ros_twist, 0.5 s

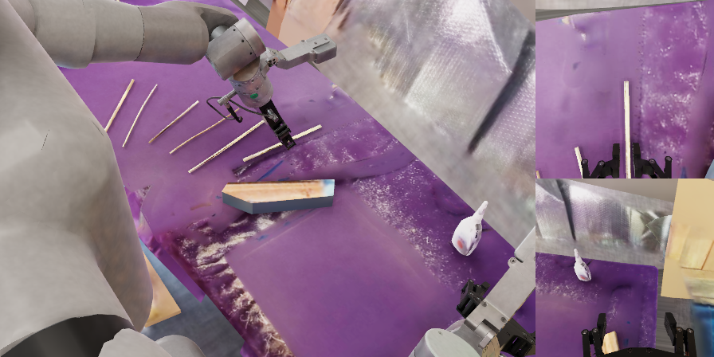R 457 -223 211, 80 12 -59, 14 -99 -2, 70. L 513 292 29, 35 -4 -94, -11 -99 0, 15. Camera 10 -340 940, 37 49 -79, 80 -60 0

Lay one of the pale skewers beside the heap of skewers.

right_twist: {linear: {x: 0.000, y: 0.000, z: 0.000}, angular: {x: 0.00, y: 0.00, z: 0.00}}
right_gripper: {position: 0.070}
left_twist: {linear: {x: 0.001, y: 0.000, z: -0.024}, angular: {x: 0.00, y: 0.00, z: 0.01}}
left_gripper: {position: 0.010}
